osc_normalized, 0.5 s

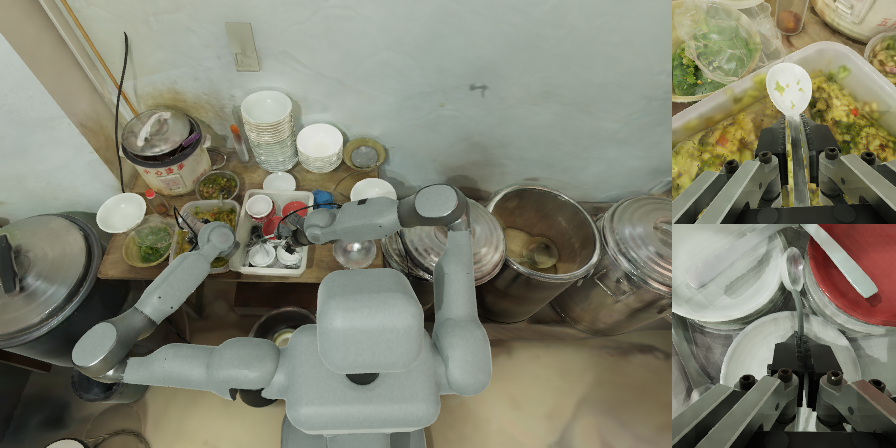R 473 224 39, 24 44 -86, 92 -39 6, 5. L 499 515 131, 50 51 -70, 81 -56 17, 10. Camera -144 43 1189, 52 0 -85, -3 -100 -1

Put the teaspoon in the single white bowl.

[-0.017, -0.015, 0.094, 0.000, 0.000, 0.000, 1.00, 0.122, 0.332, 0.029, -0.055, 0.037, 0.025, 1.00]
